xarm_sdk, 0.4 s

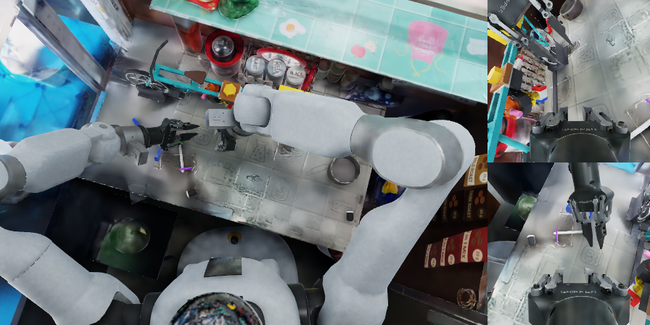R 405 17 158, 1 35 -94, 100 1 2, 35. L 458 81 101, 24 -74 -63, -69 33 -64, 25. Camera 160 -41 1182, 17 -1 -98, -6 -100 0
right.set_servo_cartesian([405.3, 17.2, 158.2, 179.0, -20.6, 91.1])
right.set_gripper_position(289)
left.set_servo_cartesian([458.1, 80.8, 100.7, -134.7, -25.7, -138.9])
left.set_gripper_position(211)

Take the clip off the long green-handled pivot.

right.set_servo_cartesian([379.1, 27.1, 130.5, 179.7, -25.2, 92.6])
right.set_gripper_position(218)
left.set_servo_cartesian([454.5, 81.1, 100.0, -130.0, -1.1, -161.8])
left.set_gripper_position(208)
